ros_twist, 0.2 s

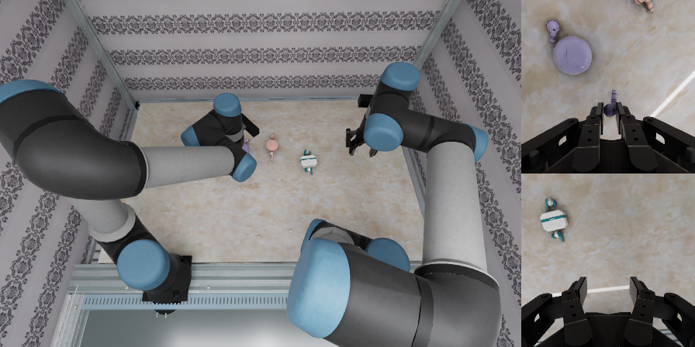R 327 -301 228, 0 0 -100, -11 -99 0, 50. L 407 100 64, 0 0 -100, -76 -65 0, 15. Camera -155 -2 951, 49 1 -87, 0 -100 -2

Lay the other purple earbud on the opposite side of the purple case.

right_twist: {linear: {x: 0.000, y: 0.000, z: 0.000}, angular: {x: 0.00, y: 0.00, z: 0.00}}
right_gripper: {position: 0.050}
left_twist: {linear: {x: 0.092, y: -0.031, z: -0.039}, angular: {x: 0.00, y: -0.02, z: 0.86}}
left_gripper: {position: 0.000}
